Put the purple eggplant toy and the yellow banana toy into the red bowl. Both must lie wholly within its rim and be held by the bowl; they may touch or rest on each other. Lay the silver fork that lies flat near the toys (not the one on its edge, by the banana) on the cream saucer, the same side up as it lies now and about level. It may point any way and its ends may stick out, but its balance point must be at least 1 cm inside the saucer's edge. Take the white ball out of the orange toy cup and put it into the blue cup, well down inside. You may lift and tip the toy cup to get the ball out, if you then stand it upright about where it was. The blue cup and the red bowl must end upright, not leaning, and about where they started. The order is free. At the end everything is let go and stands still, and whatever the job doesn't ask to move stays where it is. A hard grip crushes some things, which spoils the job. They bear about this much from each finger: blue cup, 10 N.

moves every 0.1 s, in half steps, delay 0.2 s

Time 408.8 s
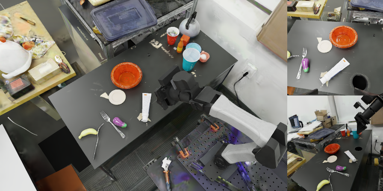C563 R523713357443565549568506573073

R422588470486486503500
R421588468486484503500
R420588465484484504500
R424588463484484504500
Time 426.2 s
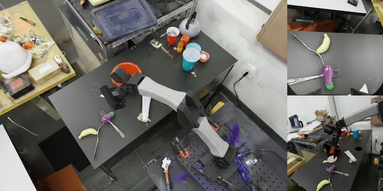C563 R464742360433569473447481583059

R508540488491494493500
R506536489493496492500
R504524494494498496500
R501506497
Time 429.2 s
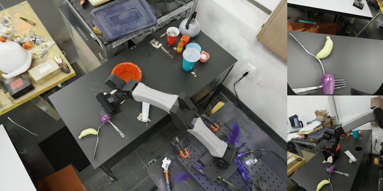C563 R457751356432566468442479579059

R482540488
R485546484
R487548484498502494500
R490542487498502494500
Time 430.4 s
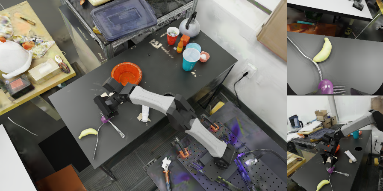C563 R453757354432566468443479579059

R503496501
R503496501
R503494501
R503494501
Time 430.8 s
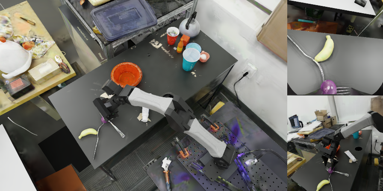C563 R453758354433567469443479579059

R503494501
R503496501
R503496501
R503496501
R501494502
R499490503
R499490503
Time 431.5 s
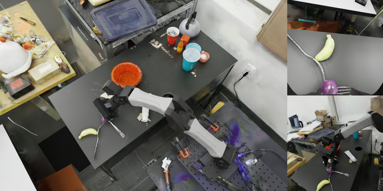C563 R453759354433567469443480580059

R499490503
R499490503
R499490503
R498490501
R498490501
R498500501
R500508500497500499500
R503520497
R505530496496500495500
R506540493495500493500
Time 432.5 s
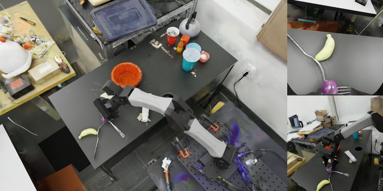C563 R453759354433567469443480580059

R508544493495500491500
R509544495495500491500
R509546495495500491500
R509550495495500491500
R509550495495500491500
R509550495495500491500
R509550495495500491495
R509550495495500491495
R509548495495500491490
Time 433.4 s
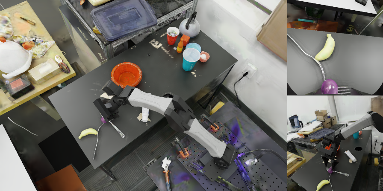C563 R453760354433567469443480580058

R507540495495500493490
R505520496496500495490
R500498500499500498490
R498492501500500500490
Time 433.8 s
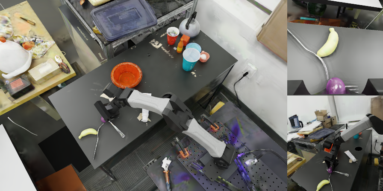C563 R455767353436569467442484580040

R498490501500500500490
R500492500500500500490
R502494499500500500495
R504498499497500499490
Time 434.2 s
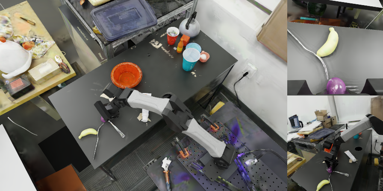C563 R454766353435569467442484580030

R504498499499500498495
R503498497499500498495
R497482499501500502495
R495466504502500506505
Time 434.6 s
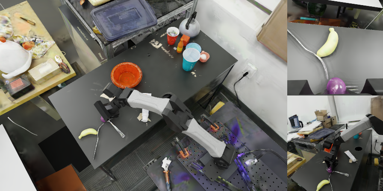C563 R454766353436569467442484580030

R495468504502500506500
R494468502502500506500
R493468503502500506500
R493468503502500506500
R493468503502500506500
R494470502502500506500
R494472502502500506500
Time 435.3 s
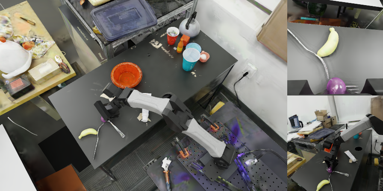C563 R454766353436569467442484580030

R494472502
R494472502
R494474502
R496476501
R496484500
hold
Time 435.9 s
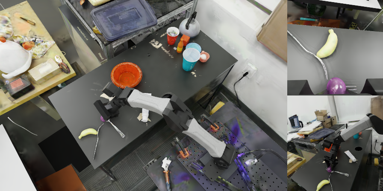C563 R454763353435568468443483580030

R501508497
R502512499
R502512499
R501512497
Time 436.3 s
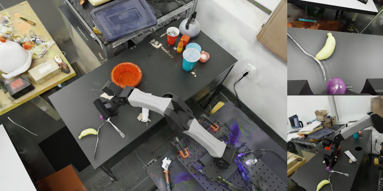C563 R453761353434568468443482580030

R501512497
R501512497
R502510499
R502510499
R501510497
R501510497
R502510499
R500508500
R500506500
R500506500
R498506501
hold
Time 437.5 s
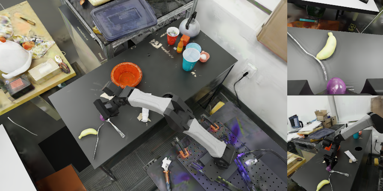C563 R454762353434568467443483580030

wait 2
R497484503503500503500
R495464504505500507500
R493422509507502512500
R491380514512504519500
R495354538511518522500
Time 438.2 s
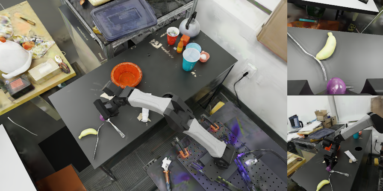C563 R454762353434568468443482580030

R493364537511518522500
R500368560508530521500
R513406579503542514500
R526438591498552505500
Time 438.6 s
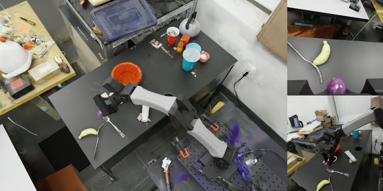C563 R452746356426562473449475582030

R532456599494558502500
R532460599493560503500
R530456595493560505500
R530452594494560507500
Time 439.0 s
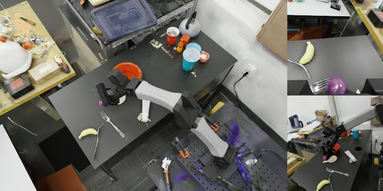C563 R456745368422561488470480593030

R528446594495560510500
R529446596495562510500
R531446597496562512500
R531446597496562512500
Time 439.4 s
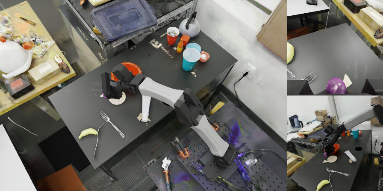C563 R460745380421561505495486599030

R531448597497562514500
R533452597494564513500
R531454597497564514500
R532458599497564514500
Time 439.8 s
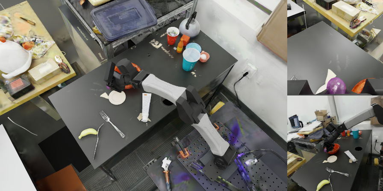C563 R464744392423559523523491597030

R529460602499562515500
R529470602498562516500
R533498601496562512500
R538528597493562509500
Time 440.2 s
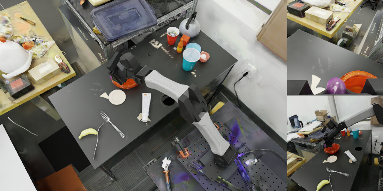C563 R468737405427554542548496588030

R533564573489550500500
R527580552488538496500
R519574533491526493500
R518564519492518490500
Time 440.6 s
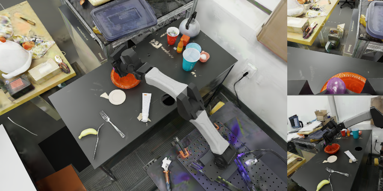C563 R471743416436553556567502574030

R516548513495512491500
R515538511495510491500
R514536509495508491500
R516534509495508491500
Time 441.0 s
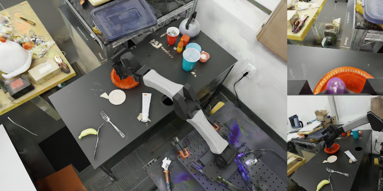C563 R472751417440556556570503572030

R519538505494508490500
R521540505493508488500
R521540505493508488500
R522542502493508488500
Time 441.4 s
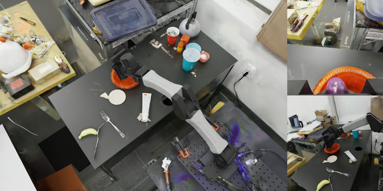C563 R471753417440557556570503572030

R522540502493508488500
R522534502494508490500
R522532502494508490500
R522530502494508490500
